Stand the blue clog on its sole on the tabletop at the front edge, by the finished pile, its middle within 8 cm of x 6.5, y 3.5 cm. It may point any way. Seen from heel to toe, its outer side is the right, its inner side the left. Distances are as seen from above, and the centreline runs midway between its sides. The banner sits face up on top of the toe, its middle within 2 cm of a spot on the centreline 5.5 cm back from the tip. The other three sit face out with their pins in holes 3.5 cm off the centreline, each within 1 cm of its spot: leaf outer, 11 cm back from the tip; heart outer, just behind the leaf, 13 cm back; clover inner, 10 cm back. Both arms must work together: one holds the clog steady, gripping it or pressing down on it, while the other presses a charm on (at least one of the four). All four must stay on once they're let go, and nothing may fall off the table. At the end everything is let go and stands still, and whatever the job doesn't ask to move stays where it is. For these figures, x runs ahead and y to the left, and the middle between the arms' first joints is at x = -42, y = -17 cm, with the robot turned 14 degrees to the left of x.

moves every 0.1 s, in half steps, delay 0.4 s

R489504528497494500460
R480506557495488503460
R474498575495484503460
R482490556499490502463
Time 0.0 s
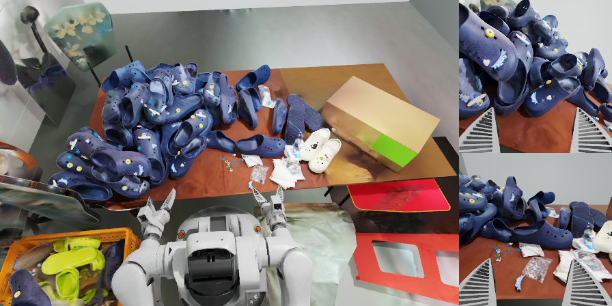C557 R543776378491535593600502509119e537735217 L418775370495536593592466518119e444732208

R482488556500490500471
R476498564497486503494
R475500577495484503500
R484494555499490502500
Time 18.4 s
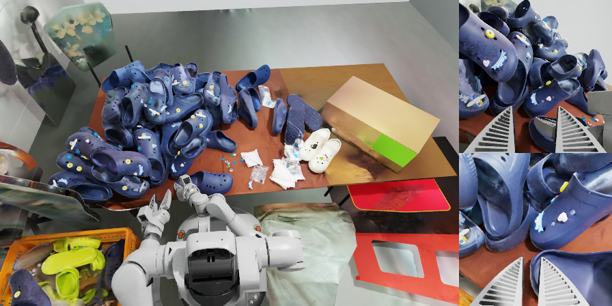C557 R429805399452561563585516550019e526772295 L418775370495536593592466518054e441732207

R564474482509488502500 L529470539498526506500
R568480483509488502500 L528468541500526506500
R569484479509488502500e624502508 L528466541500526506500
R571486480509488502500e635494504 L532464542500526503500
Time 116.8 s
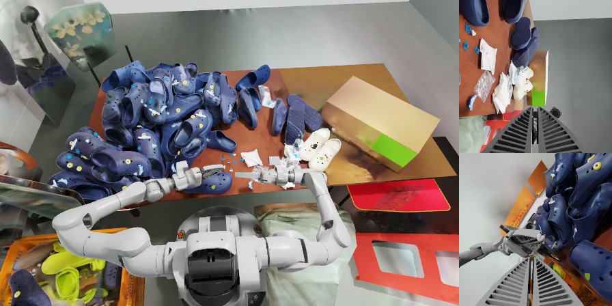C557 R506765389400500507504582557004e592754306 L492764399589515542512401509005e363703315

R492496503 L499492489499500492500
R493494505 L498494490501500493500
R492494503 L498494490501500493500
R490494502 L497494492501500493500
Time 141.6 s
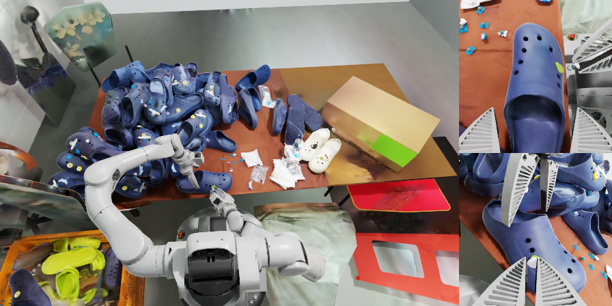C557 R477806388461554575568462563015e573769278 L456806405525597500505499400119e389684347

L500512500
L500512500
L502510501
L502508501
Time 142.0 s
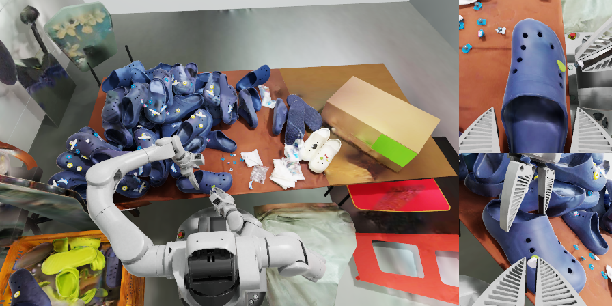C557 R477806388461554575568462563015e573769278 L457809405525597500505498400119e389685348

L502504501502500501494
L500502500502500501494
L498500499500500500488
L500500500500500500488
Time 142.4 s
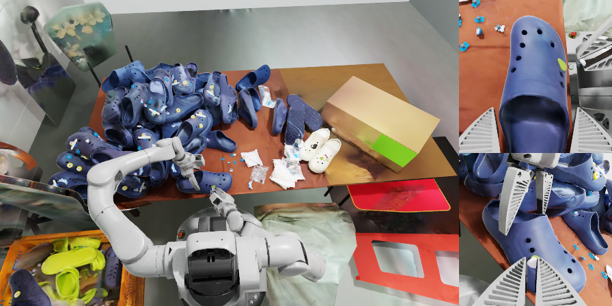C557 R477806388461554575568462563015e573769278 L457811405525597500505498400119e389686348

L500500500500500500488
L500500500500500500494
L498500499500500500494
L498500499500500500494
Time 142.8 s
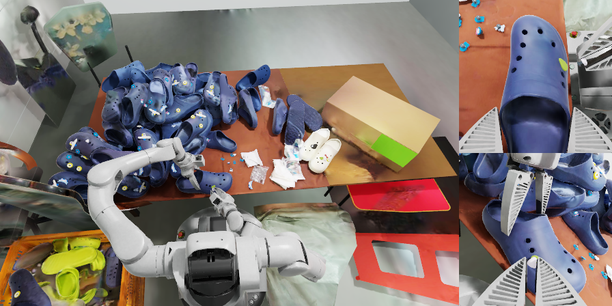C557 R477806388461554575568462563015e573769278 L457811405525597500505499400109e389686348

L500500500500500500504
hold
hold
R497500503
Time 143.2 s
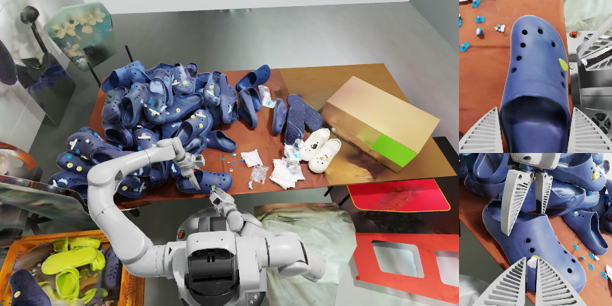C557 R477806388461554575568462563015e573769278 L457811405525597500505499400109e389687348

R493500508
R492500509
R492498509
R491498508
R492500506
R492500506
R491502508
R491502508
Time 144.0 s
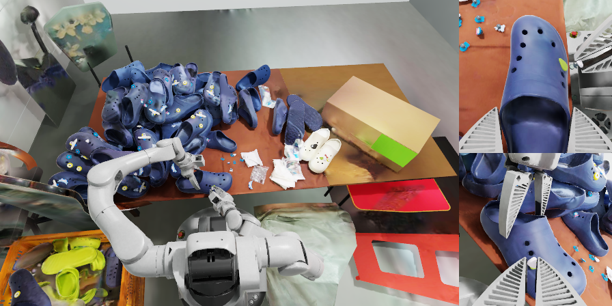C557 R476806390461554575568462563015e572770280 L457811405525597500505499400109e389687348

R493502508
R493504508
R493506508
R495504503
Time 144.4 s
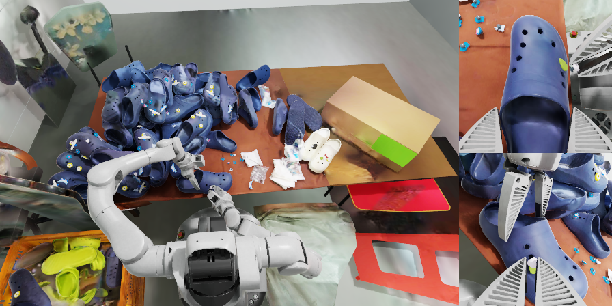C557 R475806391461554575568462563015e570770281 L457811405525597500505499400109e389687348

R496500502
hold
hold
hold
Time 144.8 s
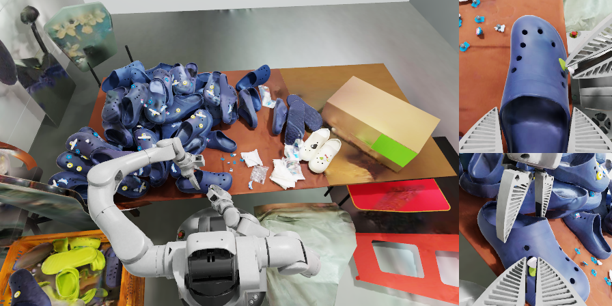C557 R474808393461554575568462563015e569771282 L457811405525597500505499400109e389687348

hold
hold
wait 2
R499498502
R497498503
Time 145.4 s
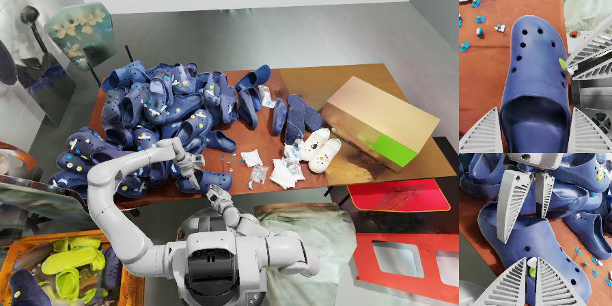C557 R473807393461554575568462563015e569771283 L457811405525597500505499400109e389687348

hold
R498504499
R498504499
hold
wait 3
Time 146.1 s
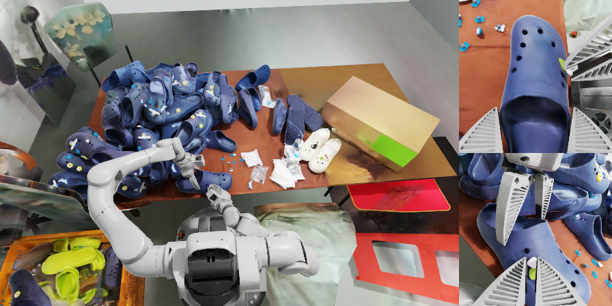C557 R473807393461554575568462563015e569771283 L457811405525597500505499400109e389687348

hold
hold
hold
R501502498
hold
hold
R501502498
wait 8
R500502503
hold
hold
R497500503
hold
R497500503
R496498505
R496498505
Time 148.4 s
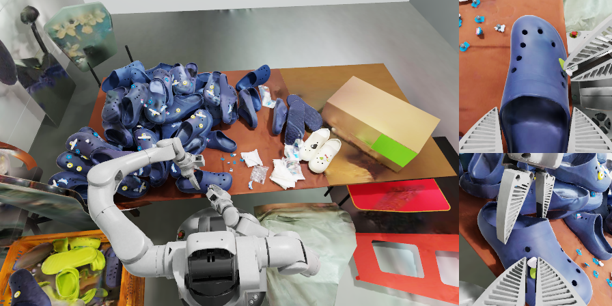C557 R473808393461554575568462563015e569771283 L457811405525597500505499400109e389687348

R496498505
R496500505
R496500507
R500500500
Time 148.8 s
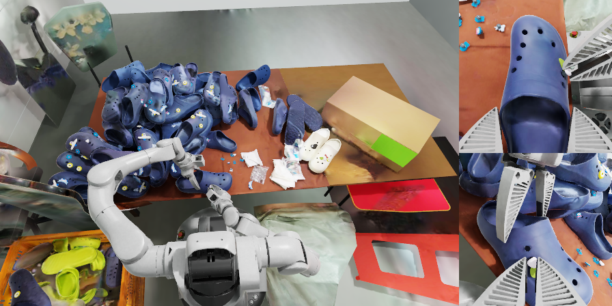C557 R473809393461554575568462563015e569771283 L456811405525597501505499400109e389687348

R500500500 L503500497
L503500497
L503500497
L503500497
L503500497
